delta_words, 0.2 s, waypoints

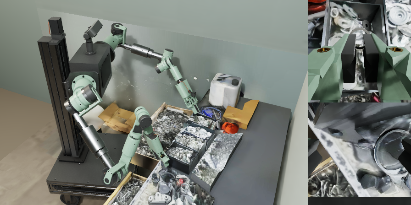R 42 1134 1112, 31 95 -1, 51 -18 -84, 75. L 253 1062 1465, 48 74 -47, -54 -17 -82, 7. Camera 1190, 0 56 83, 100 0 0

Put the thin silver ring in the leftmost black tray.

R right 0 L right 12 down 3 near 14 tipaway 1 cw 1 tipleft 1 close 3
